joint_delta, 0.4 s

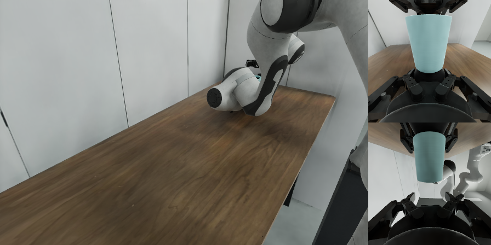R joints -30 34 -9 -111 68 60 -14, 482 -319 185, 6 99 14, -100 6 0, 85. L joints -32 43 -8 -101 -103 130 100, 482 -316 21, -7 -93 -35, -100 7 0, 79. Camera 129 636 447, 54 -69 -48, -79 -61 -1

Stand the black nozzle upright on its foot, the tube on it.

R499489500495504497510500 L499504500502496501504460
